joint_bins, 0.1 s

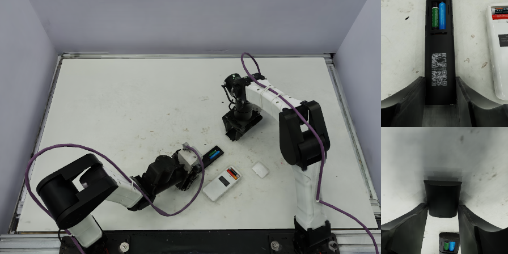R joints 22 127 99 -61 6 71, 382 -133 17, 6 -9 -99, -76 -65 1, 38. L joints -51 95 22 47 1 0, 238 18 19, 56 -69 -45, -78 -63 -1, 40. Camera -153 26 947, 51 0 -86, -1 -100 0

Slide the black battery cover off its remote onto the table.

128 129 129 127 127 128 79 128 128 128 128 128 128 56
